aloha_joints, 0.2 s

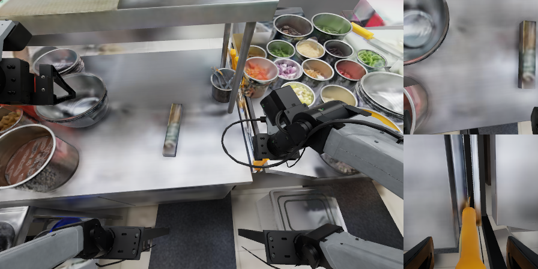R joints 24 81 55 -55 4 22, 247 -184 99, 18 1 -98, 3 -100 -1, 61. L joints 13 77 99 -84 7 11, 277 325 318, 49 -2 -87, 0 -100 2, 98. Camera 53 1 576, 47 2 -88, 2 -100 -1
[0.233, 1.338, 1.722, -1.458, 0.125, 0.192, 1.00, 0.412, 1.407, 0.966, -0.959, 0.063, 0.378, 0.62]

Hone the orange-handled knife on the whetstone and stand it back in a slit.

[0.233, 1.338, 1.722, -1.458, 0.125, 0.192, 1.00, 0.412, 1.410, 0.962, -0.972, 0.060, 0.380, 0.61]
